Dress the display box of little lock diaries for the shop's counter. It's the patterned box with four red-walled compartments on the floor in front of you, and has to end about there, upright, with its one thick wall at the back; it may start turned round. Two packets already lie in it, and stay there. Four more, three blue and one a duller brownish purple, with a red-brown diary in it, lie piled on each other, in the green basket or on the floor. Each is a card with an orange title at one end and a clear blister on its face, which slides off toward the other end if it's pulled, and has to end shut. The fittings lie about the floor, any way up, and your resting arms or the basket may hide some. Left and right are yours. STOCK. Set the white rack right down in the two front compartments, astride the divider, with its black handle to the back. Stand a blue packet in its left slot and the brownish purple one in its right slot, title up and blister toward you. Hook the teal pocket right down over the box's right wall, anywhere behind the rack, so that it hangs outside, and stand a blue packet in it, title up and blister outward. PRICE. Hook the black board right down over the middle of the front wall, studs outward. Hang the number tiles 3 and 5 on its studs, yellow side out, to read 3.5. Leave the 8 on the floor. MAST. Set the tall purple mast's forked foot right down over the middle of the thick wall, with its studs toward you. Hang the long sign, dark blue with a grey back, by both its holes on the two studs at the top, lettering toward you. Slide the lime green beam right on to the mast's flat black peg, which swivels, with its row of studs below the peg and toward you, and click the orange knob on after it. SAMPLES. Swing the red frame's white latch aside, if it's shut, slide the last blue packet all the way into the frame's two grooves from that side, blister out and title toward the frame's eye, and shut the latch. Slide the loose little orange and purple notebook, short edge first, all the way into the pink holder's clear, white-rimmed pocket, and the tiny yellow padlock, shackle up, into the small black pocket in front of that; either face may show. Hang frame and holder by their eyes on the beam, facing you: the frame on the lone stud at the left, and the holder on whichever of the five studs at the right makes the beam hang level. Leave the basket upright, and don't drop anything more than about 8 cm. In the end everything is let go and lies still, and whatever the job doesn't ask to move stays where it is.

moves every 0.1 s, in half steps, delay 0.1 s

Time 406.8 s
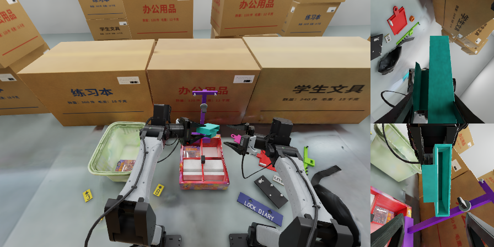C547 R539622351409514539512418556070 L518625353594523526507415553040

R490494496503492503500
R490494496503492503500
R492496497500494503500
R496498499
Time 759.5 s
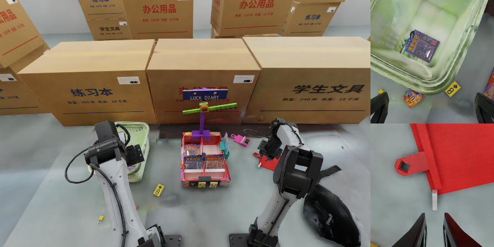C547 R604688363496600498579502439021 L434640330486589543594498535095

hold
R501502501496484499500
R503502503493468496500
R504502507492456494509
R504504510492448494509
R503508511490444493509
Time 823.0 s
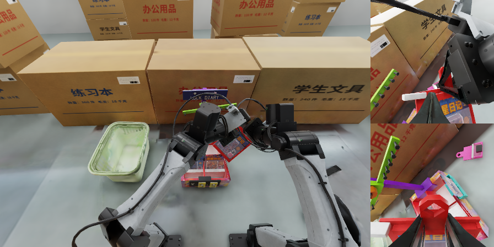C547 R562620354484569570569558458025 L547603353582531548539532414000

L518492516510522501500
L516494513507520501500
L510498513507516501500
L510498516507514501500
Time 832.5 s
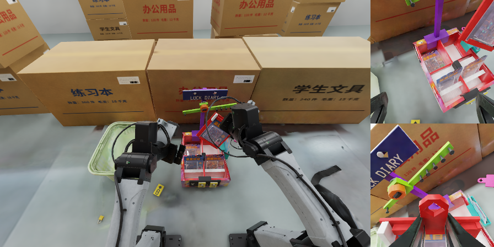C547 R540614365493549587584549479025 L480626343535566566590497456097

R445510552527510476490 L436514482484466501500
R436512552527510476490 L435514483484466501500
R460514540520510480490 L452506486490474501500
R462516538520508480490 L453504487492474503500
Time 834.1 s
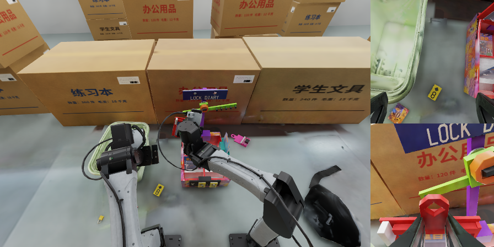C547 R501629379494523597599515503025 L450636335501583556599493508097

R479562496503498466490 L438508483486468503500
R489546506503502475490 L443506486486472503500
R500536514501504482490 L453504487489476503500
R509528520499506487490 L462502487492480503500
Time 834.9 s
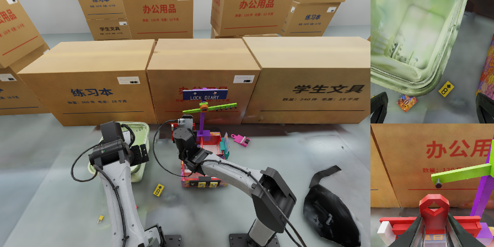C547 R496634378493521597600503507025 L438640332491588546596495528097

R511518525499506493490 L472498489494486503500
R510518521499506493490 L477496489494488503500
R506516517499504493490 L482496490496490504500
R506516514497504494490 L486494492497492503500
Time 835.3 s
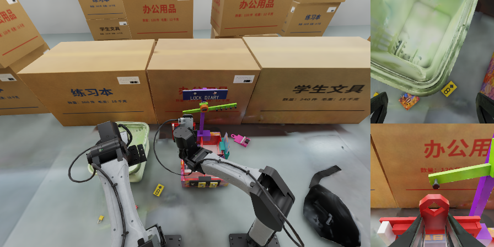C547 R497634380494521597600502506025 L436641331489589544595496532097

R506514514499504496490 L487492493497494503500
R506514514499504496490 L490494493497494503500
R506516514497504494490 L490494493497494503500
R506514511499504496490 L492496494
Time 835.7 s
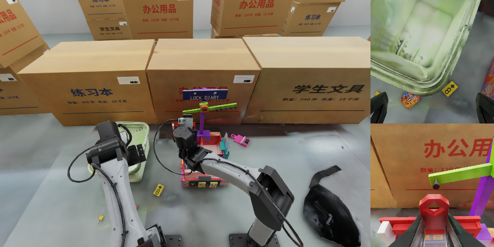C547 R497635381495522597600501505025 L436640331488589544594496533097

R504508507 L493496496
R503502503 L496498499
L499500499
hold
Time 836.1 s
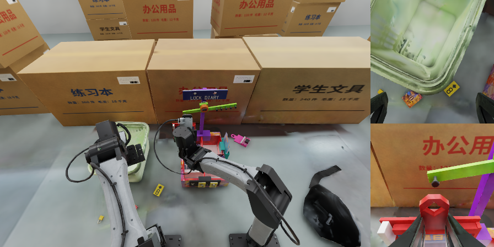C547 R497636381495522597600500505025 L435640331487589543594497534097

hold
R501498510
R501500518500500500490
R501500524
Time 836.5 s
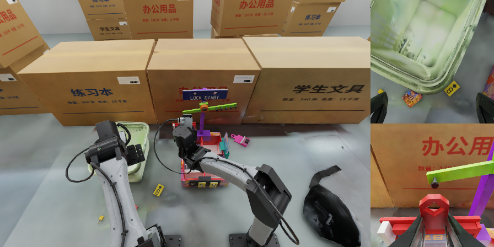C547 R498636383497522597600500504025 L435640330487589543594497534097

R499502521
R494502517
R492500514
R492500514
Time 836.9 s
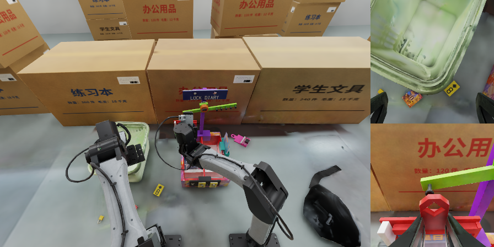C547 R499636386498522598600500502025 L435640330487589543594497534097

R493500516
R492502511
R492506506
R490506501
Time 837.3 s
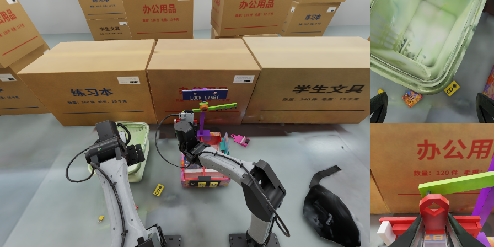C547 R499636388498522598600500502025 L435640330487589543594497534097

R492504500
R492504500
R492504500
R493504499
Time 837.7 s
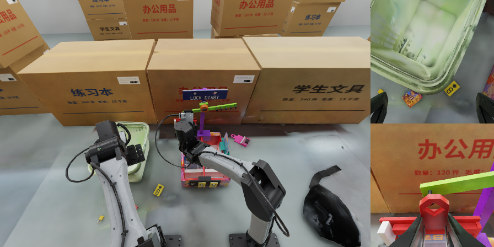C547 R498636389497522598600500503025 L435640330487589543594497534097

R496502499
hold
hold
hold
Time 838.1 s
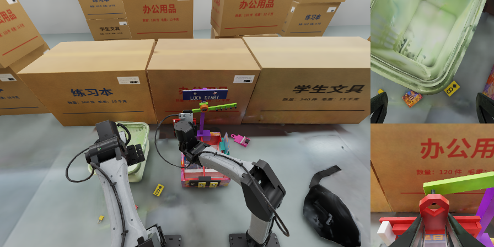C547 R498636389496522597600500504025 L435640330487589543594497534097

hold
R500502503
R500502508
R499502513
R500502517
R500502517
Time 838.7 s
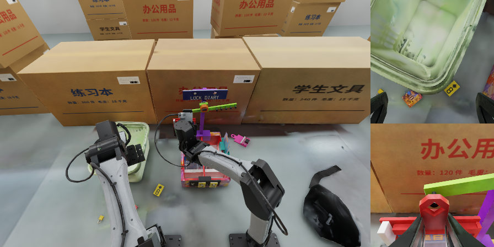C547 R497636390496522597600501504025 L435640330487590543594497534097

R500502514
R500502514
R500504514
R501504510
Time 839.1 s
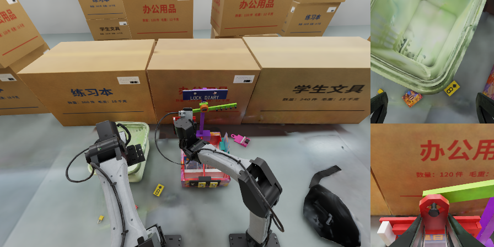C547 R497636392496521598600501504025 L435640330487590543594497534097

R500506506
R501506501
R500506500
R500504500
R500504500
R500504500
hold
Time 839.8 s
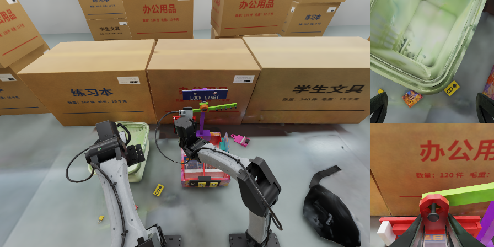C547 R498636393496522597600501504025 L435640330487589543594497534097

hold
hold
hold
hold
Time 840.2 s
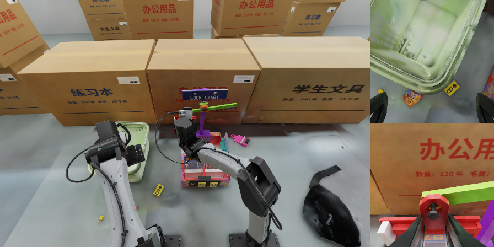C547 R498636393496522597600500504025 L435640330487589543594497534097

hold
R500504503
R500508506
R506516506
R510518504
R513518501
R513522499
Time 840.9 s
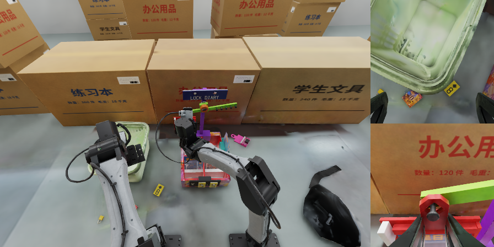C547 R498638394496523597600500504025 L435640330487589543594497534097

R511522497
R511518497
R511516497
R513518496
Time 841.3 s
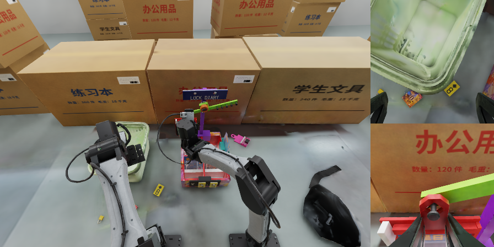C547 R500641394496523597600499504025 L435640330487589543594497534097

R510514496
R507508496
R503504494
R503504494
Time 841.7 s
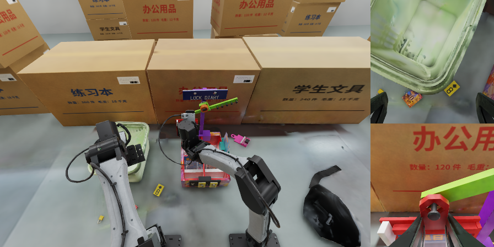C547 R501642395496523597600499504025 L435640330487589543594497534097

R503504494
R503502494
R500500494
R500500494
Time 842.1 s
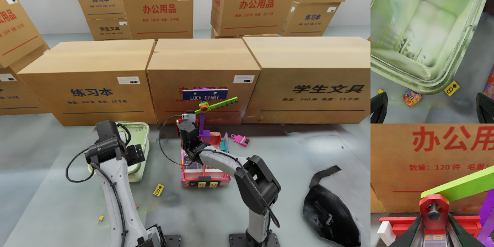C547 R501643394496522598600500504025 L435640330487589543594497534097

R500500494
R501500496
R501500496
hold
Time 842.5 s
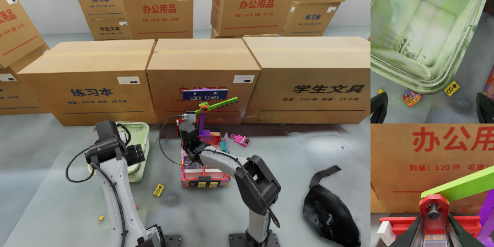C547 R501643394496522598600500504025 L435640330487589543594497534097

hold
hold
hold
hold
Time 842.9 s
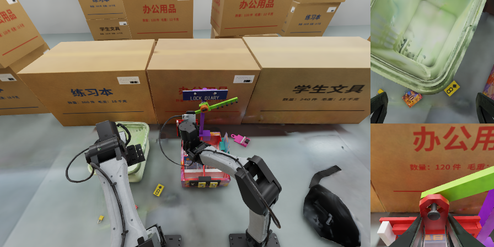C547 R501643394496522597600500505025 L435640330487589543594497534097

hold
hold
hold
R503500500499504499514
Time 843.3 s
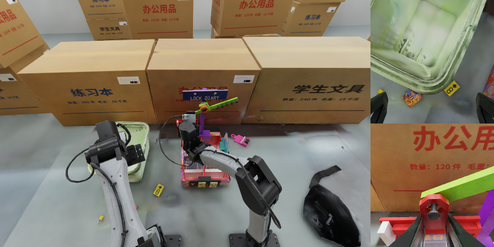C547 R501643394495522597600500505025 L435640330487589543594497534097

R506500500499504499511
R504496482499504499508
R501488465
R501486467
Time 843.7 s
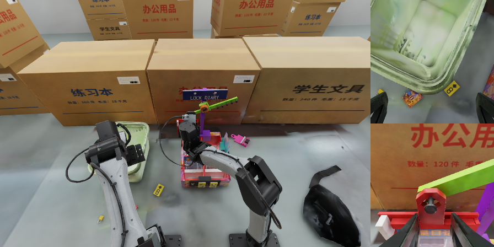C547 R502644392498525597600498503036 L435640330487589543594497534097

R496482465
R497486469
R500492469
R499492479
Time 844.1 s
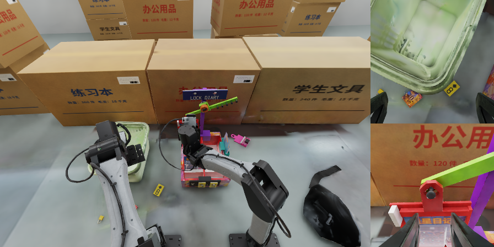C547 R502642386497524597600498504036 L435640330487589543594497534097

R499492482
R500492483
R500494480503500503500
R499492482
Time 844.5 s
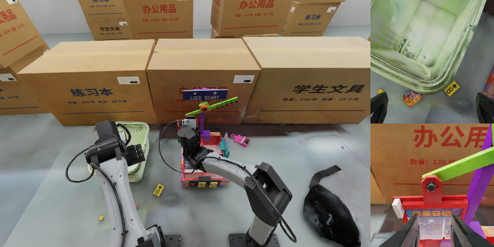C547 R502642383497524597600497503036 L435640330487589543594497534097

R499490484
R497490489
R494490489503500506500
R496492490
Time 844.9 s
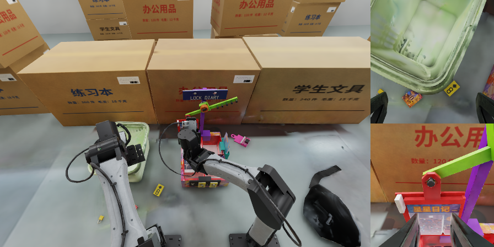C547 R502641381497524597600497504036 L435640330487589543594497534097

R496492493
R497494497
R497496497
R497496497
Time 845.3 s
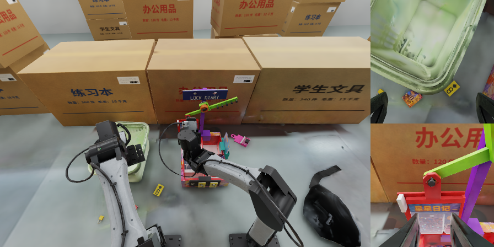C547 R502641381496524597600498504036 L435640330487589543594497534097

R497496497
R497496500
R497496500
R499496501
R499496501
R499496501
R499496501
R499496501
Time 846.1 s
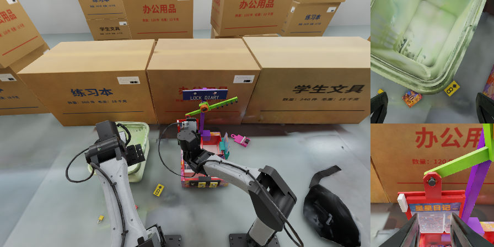C547 R502641380497524597600499504036 L435640330487589543594497534097

hold
hold
hold
hold
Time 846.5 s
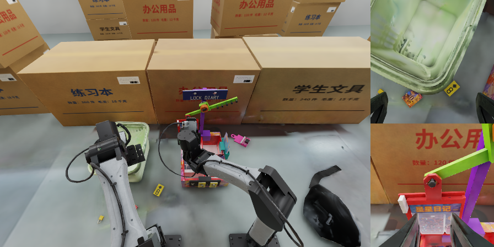C547 R502640380497523597600500504036 L435640330487589543594497534097

hold
R524498499493498484500
R549494496486496469500
R571492491476494456504
R583494490470492448500
R583506487465488445507
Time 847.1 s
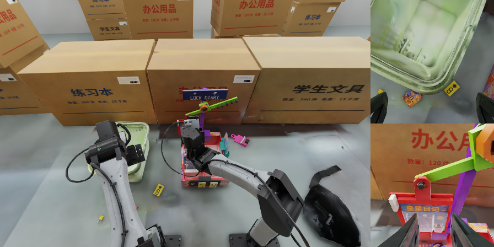C547 R510637379500529596599487504039 L435640330487589543594497534097

R578510487460484443505
R579514483456482445508
R583514479453482448505
R586516473449480452509
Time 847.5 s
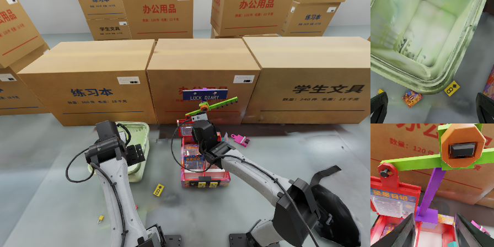C547 R522635379505543590593466512049 L435640330487589543594497534097

R589518467448478456507
R564520470456480468500
R564526467455478475509
R566530465453478479509
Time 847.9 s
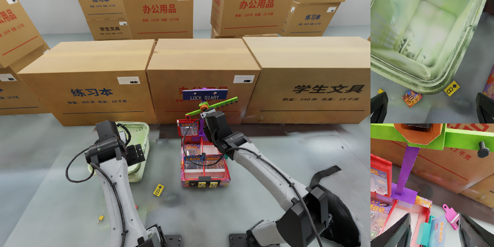C547 R534636377508558581586455525059 L435640330487589543594497534097

R565524469458480483505
R568526466458480494513
R566530465456476504512
R561530467460478509506
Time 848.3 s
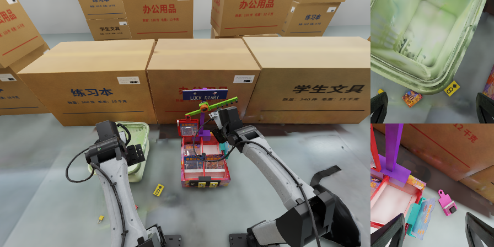C547 R547639376507572569582457537075 L435640330487589543594497534097

R557536474466476520515
R547544484472472531515
R541544490477474531508
R534558497480476531500
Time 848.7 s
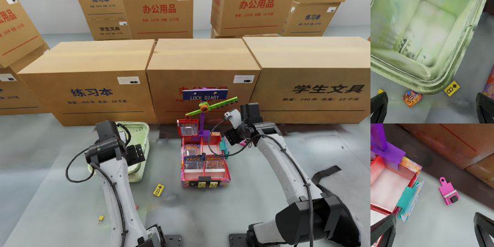C547 R561642375497579562585469543089 L435640330487589543594497534097

R523578500482474530500
R525594508483476531500
R523578511486480525500
R520570520490478524500
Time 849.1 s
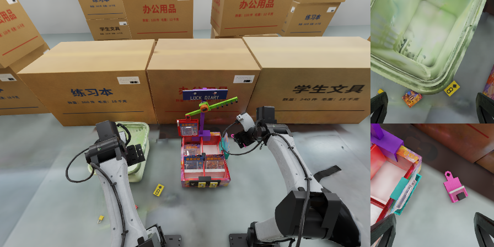C547 R569653376485582555585483549089 L435640330487589543594497534097

R517566525494476523500
R525578528494476523500
R520570520494480520500
R518570521494478520500
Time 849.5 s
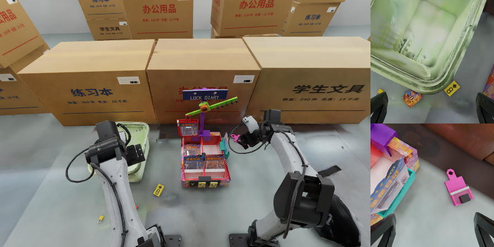C547 R575662380475582552583490555089 L435640330487589543594497534097

R518566527496474518500
R528572534494472517500
R523554531497476514500
R523544534499476513500
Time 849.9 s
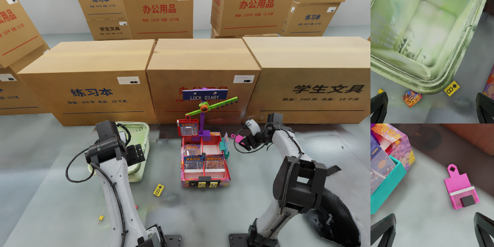C547 R580673386468582547579496561089 L435640330487589543594497534097

R523540537501474513500
R530550544499472513500
R524554524494476514500
R517552514493476513500
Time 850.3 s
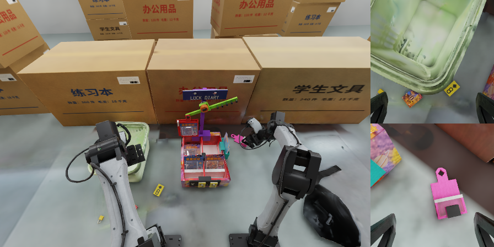C547 R586679395463581546573494568089 L435640330487589543594497534097

R510540510493476513500
R510532513494478514500
R507534507492482514500
R503536494490484516500
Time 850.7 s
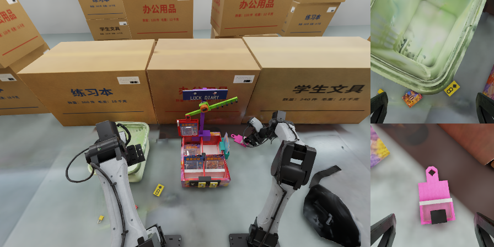C547 R590682400460580544567492574089 L435640330487589543594497534097

R499534490489486514500
R497530489490488516500
R499528490490490516500
R499528490490490516500
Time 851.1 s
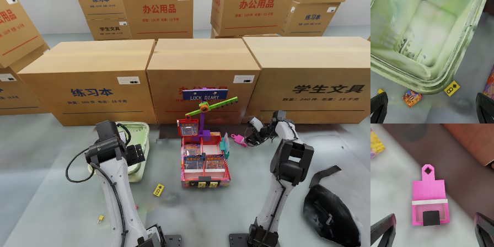C547 R591684402459580543563492577089 L435640330487589543594497534097

R500530492490490516500
R499528487489492517500
R494526483489494517500
R491522477489494517500
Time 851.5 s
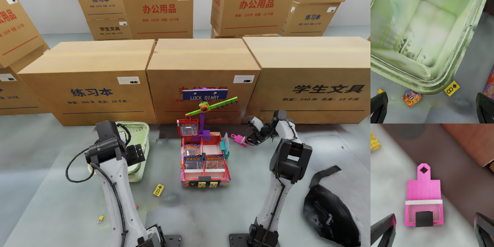C547 R593685404458580542562492578089 L435640330487589543594497534097

R490520479489496517500
R489520480490496516500
R490520482490496516500
R493520482490498513500
